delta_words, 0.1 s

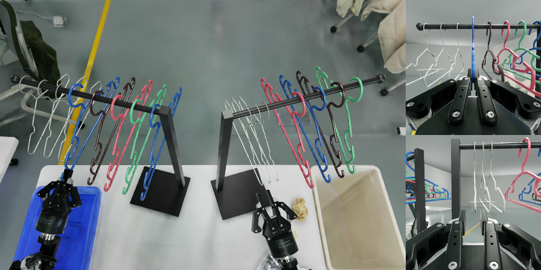R 163 814 246, -32 -28 91, 94 0 33, 25. L -398 784 304, 26 -34 90, 96 1 -28, 6. Camera 1223, -1 88 48, 100 1 0

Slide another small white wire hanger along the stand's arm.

R right 0 tipaway 0 close 1 L down 5 away 2 tipaway 1 close 6
